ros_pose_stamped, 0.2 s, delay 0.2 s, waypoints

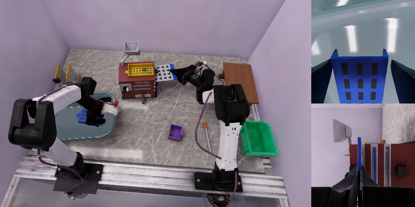R 506 -86 132, 63 78 1, -1 2 -100, 4. L 262 266 27, -1 -35 -94, -100 3 0, 85. Camera -104 -37 849, 49 3 -87, 7 -100 1
right_pose: {position: {x: 0.5060, y: -0.0865, z: 0.1320}, orientation: {x: -0.661, y: 0.241, z: -0.230, w: 0.672}}
right_gripper: {position: 0.0039}
left_pose: {position: {x: 0.2620, y: 0.2663, z: 0.0273}, orientation: {x: 0.685, y: -0.706, z: 0.123, w: 0.130}}
left_gripper: {position: 0.0853}

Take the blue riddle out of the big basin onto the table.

right_pose: {position: {x: 0.5051, y: -0.0907, z: 0.1341}, orientation: {x: -0.661, y: 0.250, z: -0.245, w: 0.664}}
right_gripper: {position: 0.0000}
left_pose: {position: {x: 0.2623, y: 0.2664, z: 0.0279}, orientation: {x: 0.685, y: -0.706, z: 0.123, w: 0.130}}
left_gripper: {position: 0.0858}
